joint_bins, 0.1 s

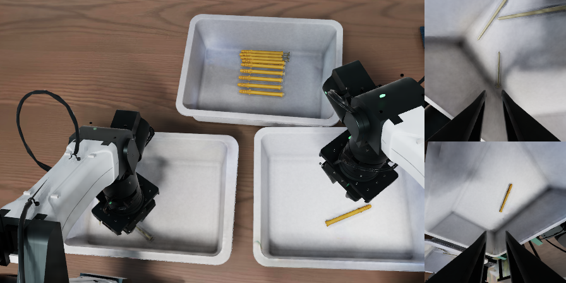R joints 26 90 68 -72 -7 72, 222 -121 138, -10 8 -99, -74 -68 2, 29. L joints -5 84 41 -61 -3 -62, 156 246 64, -23 7 -97, 82 -53 -23, 26. Camera -5 10 873, 37 12 -92, 8 -99 -10

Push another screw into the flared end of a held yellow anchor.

127 126 117 136 127 134 84 128 128 128 128 128 128 71
